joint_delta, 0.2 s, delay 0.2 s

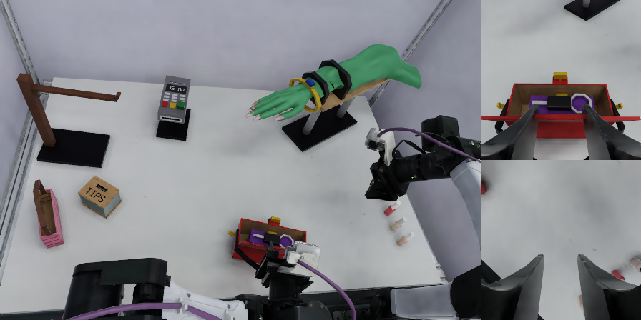R joints -11 79 77 -71 -29 -56, 275 -298 193, 35 44 -83, 77 -64 -1, 35. L joints -95 90 46 24 -80 -21, 138 -46 180, 97 -24 -4, -24 -97 2, 46. Camera -118 200 859, 56 -21 -80, -11 -98 18

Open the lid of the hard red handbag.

R500500500500500500499 L494514479558483528455
